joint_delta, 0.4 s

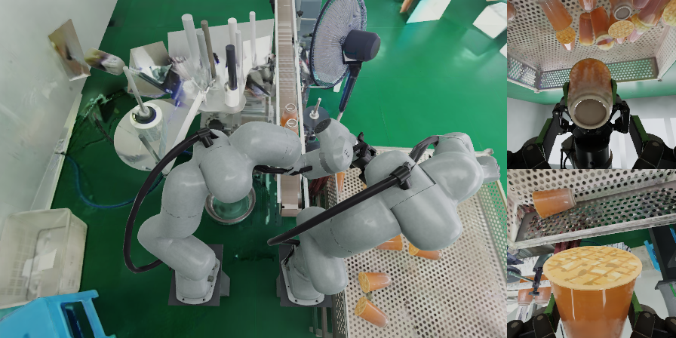R joints -79 11 16 -123 23 101 32, 283 -548 170, 17 62 -77, -96 27 0, 74. L joints -31 31 -37 -103 -53 158 -87, 301 -495 234, -20 -75 -64, 97 -26 0, 87. Camera -162 -27 1178, 45 1 -89, 1 -100 -1

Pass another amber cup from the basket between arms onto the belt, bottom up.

R499509502507499501499465 L501496500494500499500501
